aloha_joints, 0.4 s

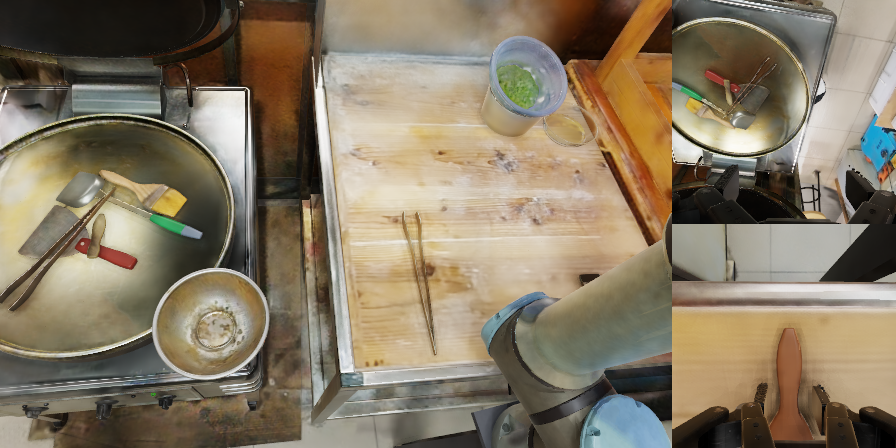R joints 13 -97 149 -143 -90 -69, 194 -663 83, 0 0 -100, 14 99 0, 39. L joints 73 -127 112 -105 -82 -14, 376 476 493, 50 1 -87, -1 100 0, 87. Camera 79 1 830, 45 -21 -87, -23 -97 12
[1.281, -2.212, 1.957, -1.827, -1.433, -0.246, 0.99, 0.219, -1.691, 2.598, -2.492, -1.573, -1.197, 0.45]

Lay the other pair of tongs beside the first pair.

[1.281, -2.212, 1.957, -1.827, -1.433, -0.246, 1.00, 0.338, -1.960, 2.539, -2.163, -1.583, -1.200, 0.44]
